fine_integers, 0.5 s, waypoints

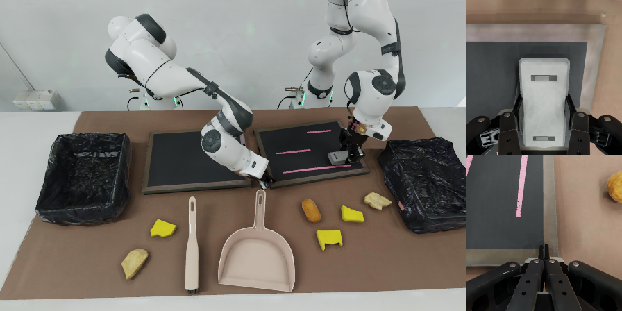R 568 100 31, -9 61 -79, 99 15 0, 0. L 470 396 45, 1 0 -100, 99 16 1, 48. Camera 1092 -55 889, -60 1 -80, 2 100 0
56836,9968,3145,-16809,-19553,-5773,42,47023,39606,4491,20266,23871,122,4832

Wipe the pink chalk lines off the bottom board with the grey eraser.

56838,9858,2551,-16817,-19601,-5716,0,49683,31091,2677,20257,23602,-325,862
